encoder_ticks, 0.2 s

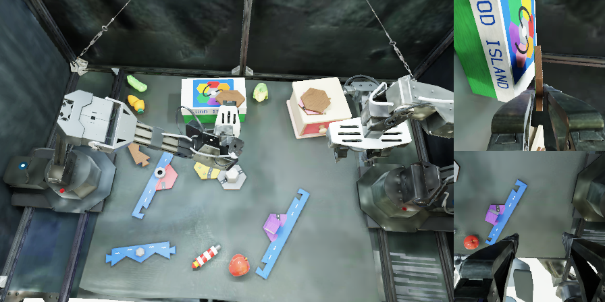R joints -4 -25 15 1 100 84, 3 -247 280, -1 -1 -100, 6 -100 1, 50. L joints 2 28 5 71 79 148, 214 27 138, 94 5 -35, 35 0 94, 8. Camera -271 19 890, 41 1 -91, 5 -100 1
2003,1765,2220,2059,3182,3005,50,2069,2372,2109,2856,2947,3731,8

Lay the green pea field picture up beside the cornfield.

2003,1765,2220,2059,3182,3005,51,2011,2366,2096,2830,2994,3729,0
